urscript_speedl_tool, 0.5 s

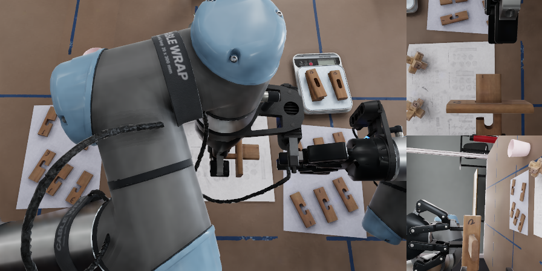R 150 530 144, -99 16 1, 16 99 2, 46. L 27 509 161, -1 100 0, -2 0 -100, 28. Camera 809, 1 94 34, 100 -1 0

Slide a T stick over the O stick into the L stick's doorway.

speedl(in_tool([0.048, 0.244, -0.103, -1.26, -0.08, -0.11]), a=5) # right
rq_move(123) # right
speedl(in_tool([0.008, -0.032, -0.001, -0.02, 0.02, 0.96]), a=5) # left
rq_move(254) # left
